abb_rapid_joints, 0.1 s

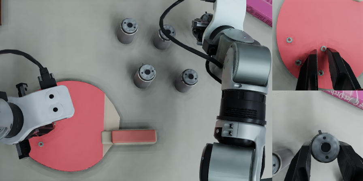R joints -69 -35 2 52 25 63 4, 435 -260 51, 61 -6 -79, -10 -99 -1, 32. L joints -73 47 -68 -9 -57 54 -20, 273 16 25, 12 -48 -87, -97 -25 1, 13. Camera 147 -3 733, 24 -17 -96, -6 -98 16
T_ROB_R: MoveAbsJ [-68.9,-35.1,1.9,51.9,24.8,63.2,4.1], vmax, fine, tool0;
T_ROB_R: g_MoveTo 31.5;
T_ROB_L: MoveAbsJ [-72.9,46.7,-67.8,-8.9,-56.9,54.0,-19.9], vmax, fine, tool0;
T_ROB_L: g_MoveTo 12.7;

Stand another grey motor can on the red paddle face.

T_ROB_R: MoveAbsJ [-70.6,-35.9,1.1,49.2,25.3,65.8,3.1], vmax, fine, tool0;
T_ROB_R: g_MoveTo 24.9;
T_ROB_L: MoveAbsJ [-72.9,46.7,-67.8,-8.9,-56.8,54.0,-19.9], vmax, fine, tool0;
T_ROB_L: g_MoveTo 13.0;
